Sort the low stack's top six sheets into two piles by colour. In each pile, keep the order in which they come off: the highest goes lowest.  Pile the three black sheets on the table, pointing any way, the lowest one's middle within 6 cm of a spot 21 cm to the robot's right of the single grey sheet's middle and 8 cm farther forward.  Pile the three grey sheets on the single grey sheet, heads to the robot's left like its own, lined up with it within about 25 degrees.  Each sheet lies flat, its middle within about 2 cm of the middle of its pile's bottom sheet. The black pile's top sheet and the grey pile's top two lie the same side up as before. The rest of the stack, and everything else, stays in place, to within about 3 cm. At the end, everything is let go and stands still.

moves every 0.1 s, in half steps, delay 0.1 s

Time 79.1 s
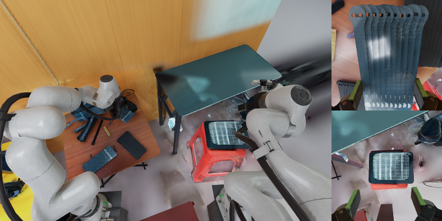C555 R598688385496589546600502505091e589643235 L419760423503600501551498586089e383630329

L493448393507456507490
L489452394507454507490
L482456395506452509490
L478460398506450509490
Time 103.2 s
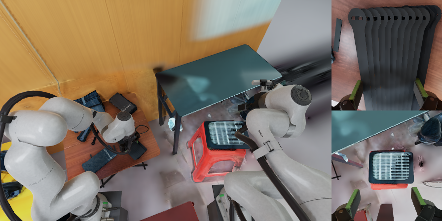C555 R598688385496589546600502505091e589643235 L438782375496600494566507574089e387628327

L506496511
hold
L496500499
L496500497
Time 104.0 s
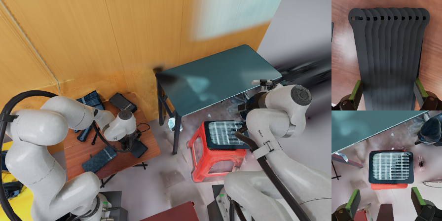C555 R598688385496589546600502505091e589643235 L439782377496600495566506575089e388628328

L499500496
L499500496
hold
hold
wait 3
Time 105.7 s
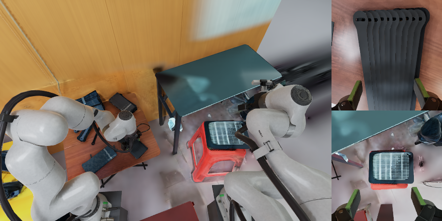C555 R598688385496589546600502505091e589643235 L439781377496600496566506575091e388628327

hold
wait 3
L498492500
L500484500
L497458506
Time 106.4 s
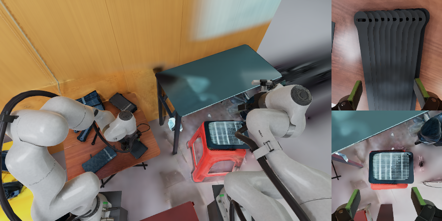C555 R598688385496589546600502505091e589643235 L439781377495600496566506575091e389627326

L496432509
L482410542
L465400569
L460416586502504502500
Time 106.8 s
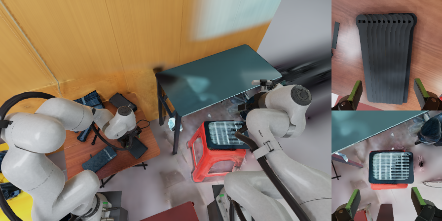C555 R598688385496589546600502505091e589643235 L438771381496600496565506576091e390624320

L465434593502504500500e501494486
L475450591500504498500e484506511
L491468563
L492478566497502495500
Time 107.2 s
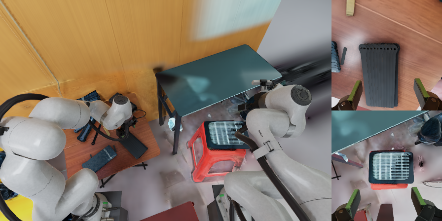C555 R598688385496589546600502505091e589643235 L431762395492600501565504576091e391622316

L493484572497504493500
L490488588497504493500
L495494570495504493500
L493502574496504491500
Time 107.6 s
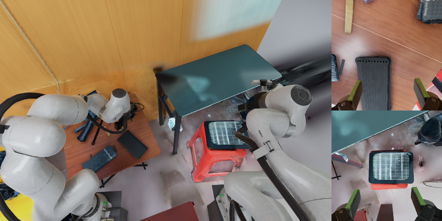C555 R598688385496589546600502505091e589643235 L428758406491600504565503576091e389624319

L492508578496504491500
L486508591497504493500
L491510572495502493500
L490514575495502493500
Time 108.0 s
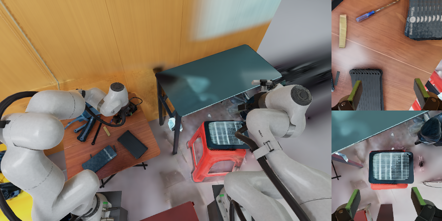C555 R598688385496589546600502505091e589643235 L425757416492599506566501575091e385626324

L487516581495502493500
L483516593497502495500e471552570
L487518573495502495500e477544559
L486522577495504495500
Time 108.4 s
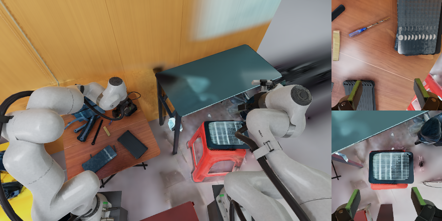C555 R598688385496589546600502505091e589643235 L422757427492599508565499576091e383630330

L481526580495504495500
L475526593495504495500
L481528574495504495500
L479532571493504495500
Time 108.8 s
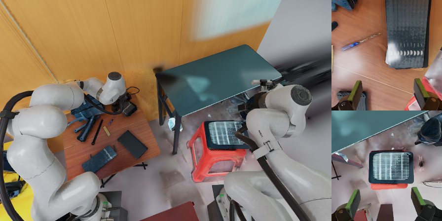C555 R598688385496589546600502505091e589643235 L419757437492599510566498575091e381635336

L480536565493504495500
L480534565492504497500
L481534562492504497500
L486532546492502497500
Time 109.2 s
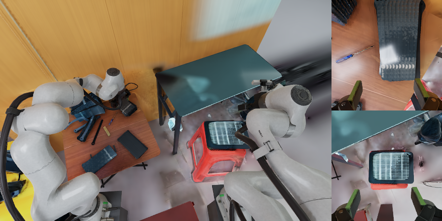C555 R598688385496589546600502505091e589643235 L417758446492599510566498575091e380639341

L487532538492502497500
L488532532492502497500
L486532530492504497500
L485532528492504497500
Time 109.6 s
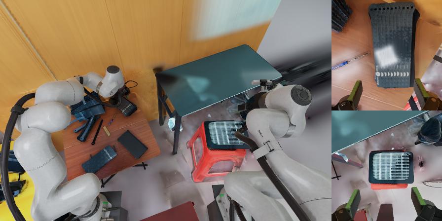C555 R598688385496589546600502505091e589643235 L416759450492599510566498575091e379643344

L485532526492504497500e495534530
L486532524492502497500e497534528
L486530522492502497500
L491530515491502494500
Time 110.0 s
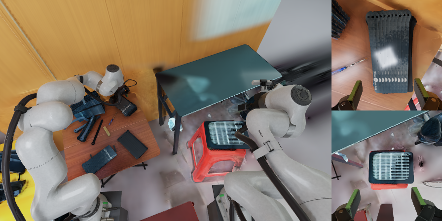C555 R598688385496589546600502505091e589643235 L414759454491599511566498575091e380644346

L492528509491502494500
L493530505491502494500
L496528501491502494500
L496528499491502494500
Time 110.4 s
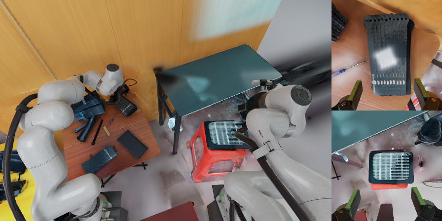C555 R598688385496589546600502505091e589643235 L414759455492599511566497575091e380645347

L496528499491502494500
L496526499493500495500
L500518502495500495500
L500510502
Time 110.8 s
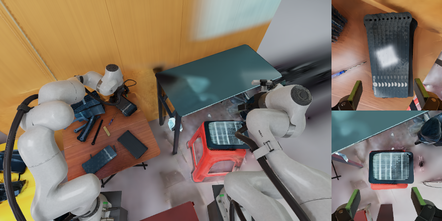C555 R598688385496589546600502505091e589643235 L413763455493599508567499575091e379647348

L502500500
L500494498
L500492498
L501494496
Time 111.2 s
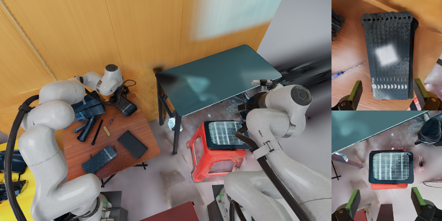C555 R598688385496589546600502505091e589643235 L413764455494600507567498574091e378649349

L501494496
L501494494
L501496496
L499496496
L499496496
L497496495
L499496496
L499498496
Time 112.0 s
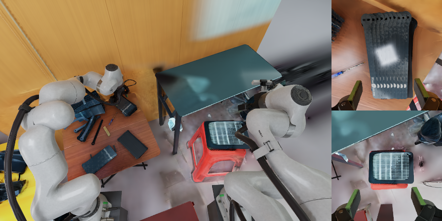C555 R598688385496589546600502505091e589643235 L413763455494600507567499574091e379648349

L499500496
L499502496
L499502496
hold
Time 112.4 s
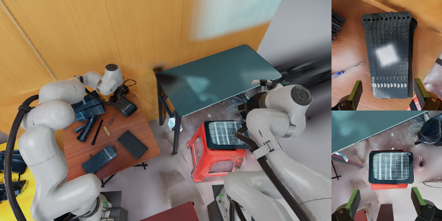C555 R598688385496589546600502505091e589643235 L413763455494600507567499574091e379648349

hold
hold
hold
hold
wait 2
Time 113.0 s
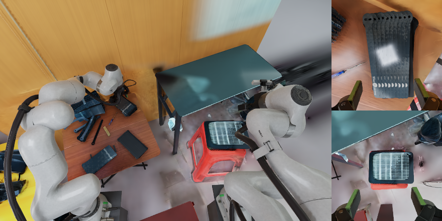C555 R598688385496589546600502505091e589643235 L413763455494600507567499574091e378648349

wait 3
L508518501496500497500
L512534502492500497500
L511536504492502497500
L513546506492502497500
L512548512492502497500
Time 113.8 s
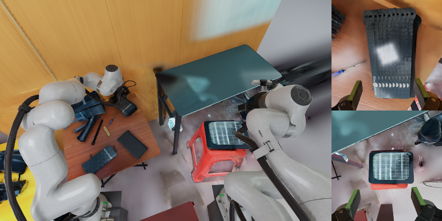C555 R598688385496589546600502505091e589643235 L414766453495600505567500575091e378649349

L511546516492502497500
L509542520494502497500
L506538521
L504536521
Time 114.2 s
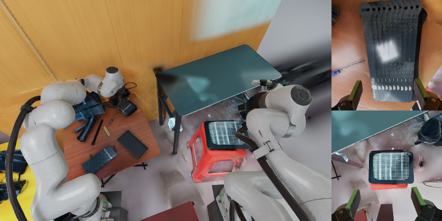C555 R598688385496589546600502505091e589643235 L415770453497600502566500575091e377652351

L504534523
L504532523
L504528523
L504528523
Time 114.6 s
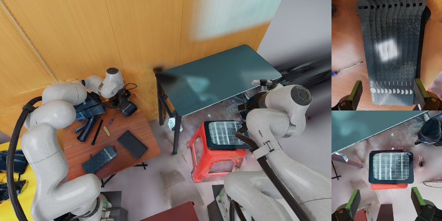C555 R598688385496589546600502505091e589643235 L415772453498600501566501575091e377653352

L502524523
L502520523
L500518522
L500518522
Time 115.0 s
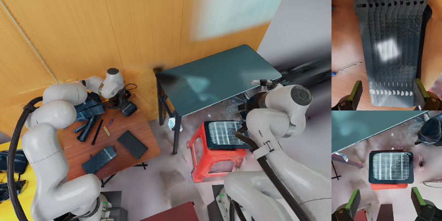C555 R598688385496589546600502505091e589643235 L415773453498600501566501575091e378654353

L500516520
L501512516
L498506510
L495502505
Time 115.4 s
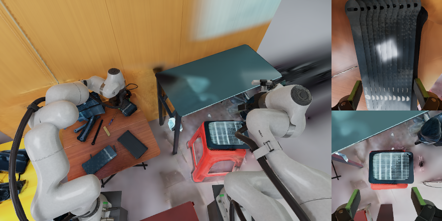C555 R598688385496589546600502505091e589643235 L416776456498600502567500574091e378657354

L494498499
L494496497
L497496495
L499496496
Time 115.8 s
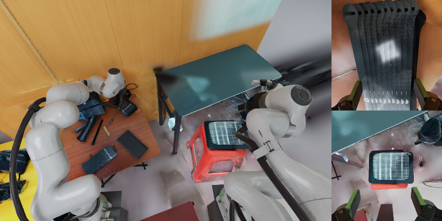C555 R598688385496589546600502505091e589643235 L415776456497600502567501574091e378657355

L501496496
L501496496
L501496496
L501496496
L501496496
L497496495
L492496497
L488496498
L484496497500498500500
L480496498
L478496498
L480498498
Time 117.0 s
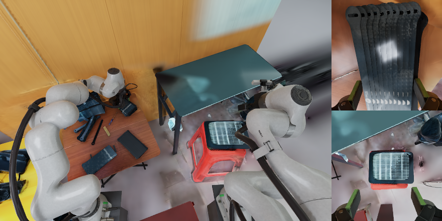C555 R598688385496589546600502505091e589643235 L414776456497600501567501575091e378657355

L484500497500498500500
L491502494
L493506493
L494510491498498500500
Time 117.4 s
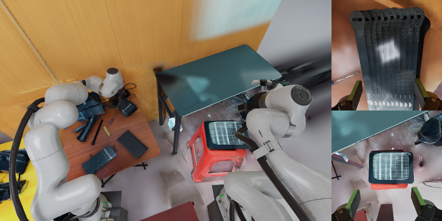C555 R598688385496589546600502505091e589643235 L413776456497600501566501575091e378657355

L494512489
L496512491
L496512491
L497512491
L497512491
L497512491
L497512491
L497510493
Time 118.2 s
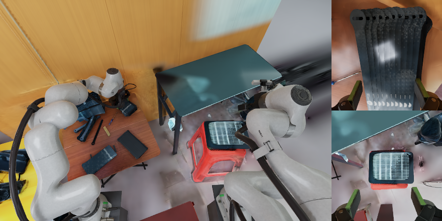C555 R598688385496589546600502505091e589643235 L412776456496600501566502575091e377657355

L497508493
L499508496
L499506496
L499506496
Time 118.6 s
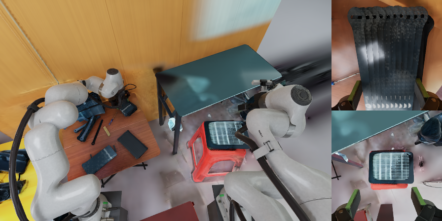C555 R598688385496589546600502505091e589643235 L412777456496600501566502575091e377657355

L499504496
L499504496
L497504495
L497504495
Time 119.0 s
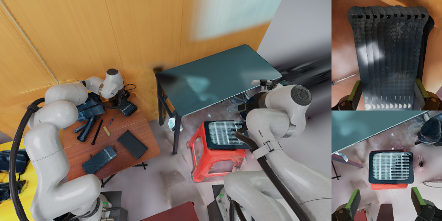C555 R598688385496589546600502505091e589643235 L412777456497600501566501575091e377657355

L497502495
L497502495
L497502495
L497502495
L497502495
L497502495
L497502495498500500486
L497502495498500500486
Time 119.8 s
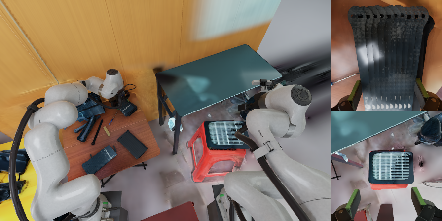C555 R598688385496589546600502505091e589643235 L413777456497600502566501575089e377657354

L497502495498500500488
L497502495498500500488
L497502495498500500488
L497502495
L497502495
L497502495
L497502495
L497502495
L497502495
L497496493
L497490493
L502476486
L510464479
L522448459
L536434446
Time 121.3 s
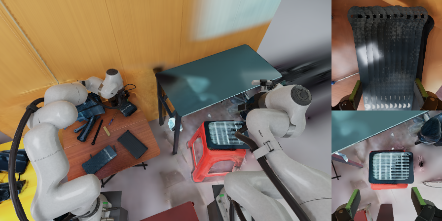C555 R598688385496589546600502505091e589643235 L412776454497600501566501575089e377655353

L542424434
L543416431
L538416426
L532420424
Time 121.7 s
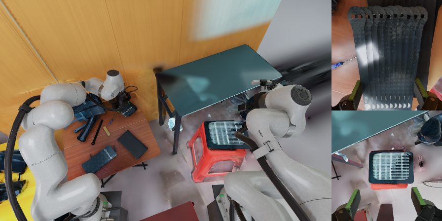C555 R598688385496589546600502505091e589643235 L418770443497600498566503575089e377647348

L524424423
L520428422506500499490e530412414
L514430421506490499490e539414409
L512432421508478501490
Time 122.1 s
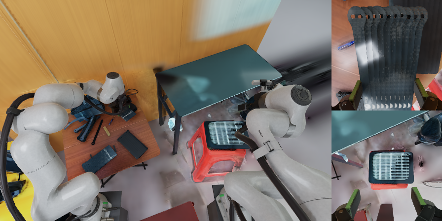C555 R598688385496589546600502505091e589643235 L420765430498600496564504577089e379638338

L508432422508468501490
L504434421510462502490
L500436423510458502490
L496440422509456504490
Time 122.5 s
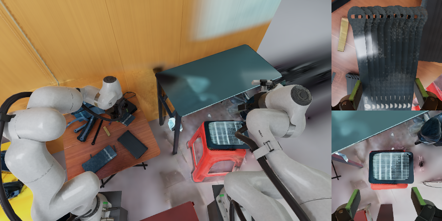C555 R598688385496589546600502505091e589643235 L419760416499600495548505588089e385628327

L492442423509456504490
L491446425509454504490
L487448428511454506490
L482452430511454506490
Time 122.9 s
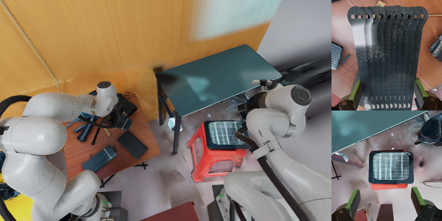C555 R598688385496589546600502505091e589643235 L416757402501600493523506597089e393621313

L480456431513454508490
L478458433513452508490
L475462435513452508490
L475464437511454508490
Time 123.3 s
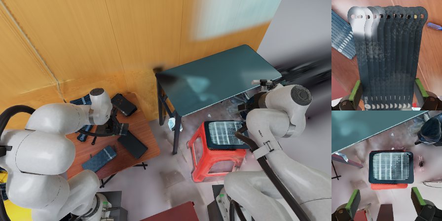C555 R598688385496589546600502505091e589643235 L411755389502600493495507600089e404618299

L474470440511454508490
L478472441511456506490
L480478442509456506490
L480482442509458506490
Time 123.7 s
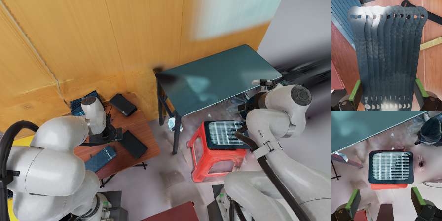C555 R598688385496589546600502505091e589643235 L404756376502600494468506594089e413618287

L480490443507458505490
L479496445508458503490
L480506452508460503490
L479512458508462503490
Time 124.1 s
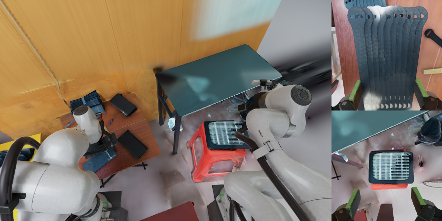C555 R598688385496589546600502505091e589643235 L397759364502600494444506583089e418620278

L482524466509466504490
L484534475510470502490
L490544486508482501490
L498546498506494501490
